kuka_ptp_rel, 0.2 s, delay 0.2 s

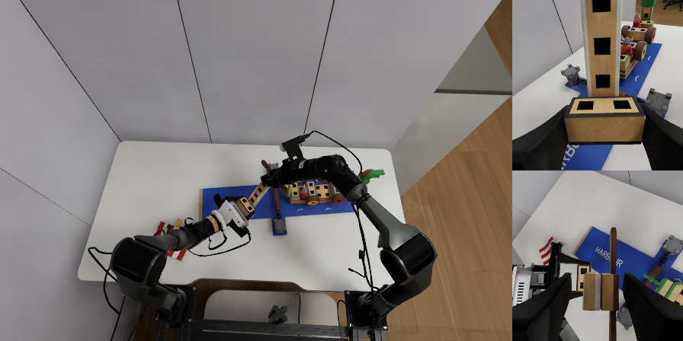R joints 33 97 -88 28 51 -12, 340 6 293, 25 64 -73, 60 -69 -40, 54. L joints -20 94 -21 37 -45 -8, 294 87 153, 59 -70 -41, -79 -61 -11, 63. Camera -82 42 1089, 48 1 -88, 2 -100 0

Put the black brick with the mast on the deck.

R: PTP_REL {A1 -0.07, A2 0.01, A3 0.05, A4 0.19, A5 -0.02, A6 -0.47}
R: GRIP(18.1)
L: PTP_REL {A1 0.12, A2 -0.05, A3 0.02, A4 -0.28, A5 0.07, A6 0.04}
L: GRIP(49.7)
